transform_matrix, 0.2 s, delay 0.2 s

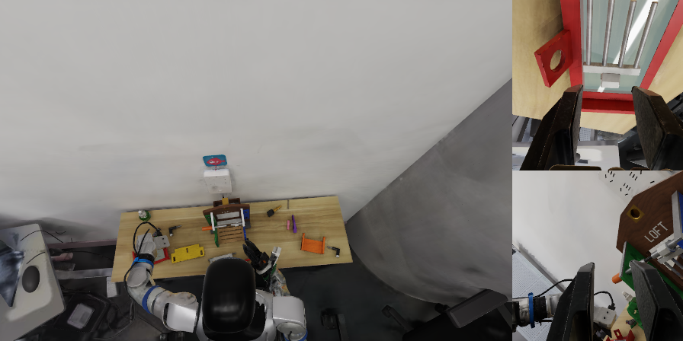R 206 -24 210, 69 63 36, 63 -28 -72, 24. L 201 388 40, -13 34 -93, -93 -36 -1, 33. Camera 30 -40 1205, 43 -2 -90, -1 -100 2
right matrix: 0.351 0.632 0.691 0.206 -0.728 -0.280 0.625 -0.024 0.589 -0.723 0.362 0.210; gripper: 0.024
left matrix: 0.342 -0.931 -0.125 0.201 -0.869 -0.364 0.335 0.388 -0.358 -0.006 -0.934 0.040; gripper: 0.033

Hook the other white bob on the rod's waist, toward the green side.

right matrix: 0.351 0.632 0.691 0.207 -0.728 -0.280 0.626 -0.024 0.589 -0.723 0.362 0.210
left matrix: 0.334 -0.933 -0.133 0.199 -0.872 -0.359 0.333 0.387 -0.358 0.004 -0.934 0.038; gripper: 0.032
